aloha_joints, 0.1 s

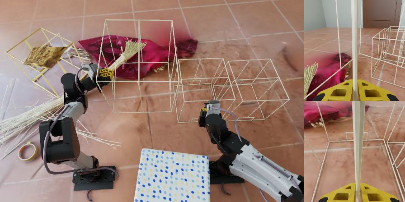R joints 39 36 20 -13 36 17, 249 -234 158, 91 -1 -41, 0 -100 2, 3. L joints 7 90 48 49 67 -4, 397 206 279, 50 -86 5, -86 -50 -5, 3. Camera -138 42 948, 49 -2 -87, -4 -100 0
[0.125, 1.571, 0.841, 0.862, 1.171, -0.078, 0.03, 0.674, 0.633, 0.346, -0.234, 0.624, 0.292, 0.03]

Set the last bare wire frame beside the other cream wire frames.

[0.110, 1.771, 0.714, 1.091, 1.144, -0.088, 0.00, 0.674, 0.633, 0.346, -0.234, 0.624, 0.293, 0.00]
